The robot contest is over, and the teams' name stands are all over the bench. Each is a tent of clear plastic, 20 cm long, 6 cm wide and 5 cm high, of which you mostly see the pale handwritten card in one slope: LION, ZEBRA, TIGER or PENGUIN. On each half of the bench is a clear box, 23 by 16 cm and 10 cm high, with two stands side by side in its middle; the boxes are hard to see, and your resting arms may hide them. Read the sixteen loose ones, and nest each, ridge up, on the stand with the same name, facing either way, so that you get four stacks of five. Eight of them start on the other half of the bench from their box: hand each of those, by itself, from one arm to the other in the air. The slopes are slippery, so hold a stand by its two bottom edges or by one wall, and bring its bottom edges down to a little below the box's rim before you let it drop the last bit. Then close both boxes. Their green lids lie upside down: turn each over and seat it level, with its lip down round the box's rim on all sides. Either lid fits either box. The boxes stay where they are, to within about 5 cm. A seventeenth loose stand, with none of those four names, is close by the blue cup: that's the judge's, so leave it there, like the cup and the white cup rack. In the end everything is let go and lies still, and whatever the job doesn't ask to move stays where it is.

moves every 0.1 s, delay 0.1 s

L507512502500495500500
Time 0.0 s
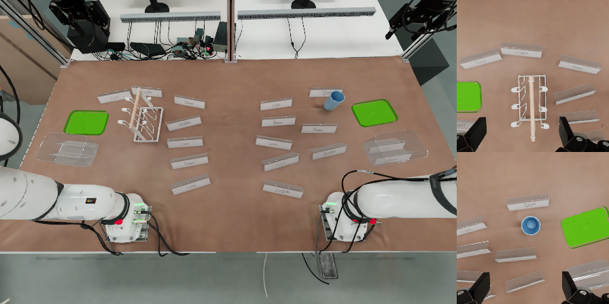C569 R651617403500600503600501491088e638567285 L377615404500600507600500498089e373568282

L514524504499490500500
L521534507499486500500
L526541508500485500500
L527542508500484501500
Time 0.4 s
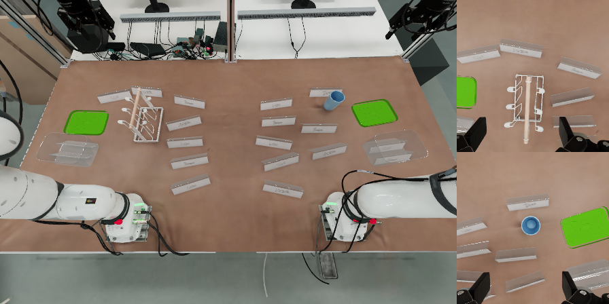C569 R651617403500600503600501491088e638567285 L380621405500600506600499508089e373568283

L526541507500484501500
L524539506500484501500
L522538506500484502500
L521538506500484502500
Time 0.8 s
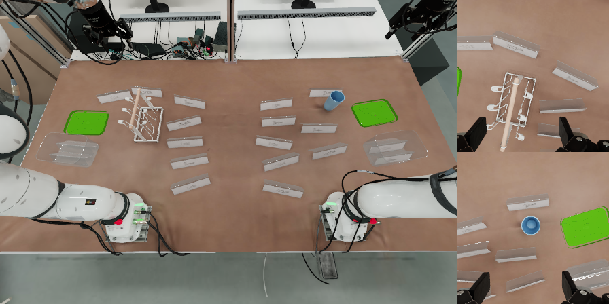C569 R651617403500600503600501491088e638567285 L389633408500600504597498524089e375569286

L521538506500484502500
L521538507500484502500
L521538507501484502500
L521538508501484502500
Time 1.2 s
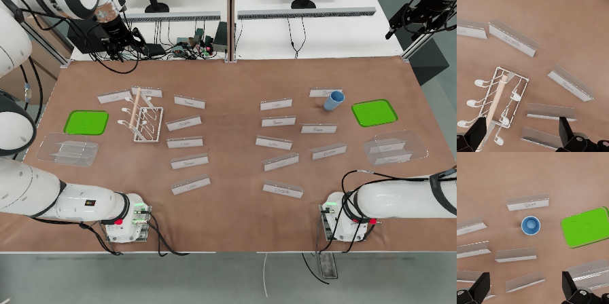C569 R651617403500600503600501491088e638567285 L396645410500600503591499541089e376570289

L521539508501484502500
L521538507500484502500
L521538508500484502500
L521538508500484502500
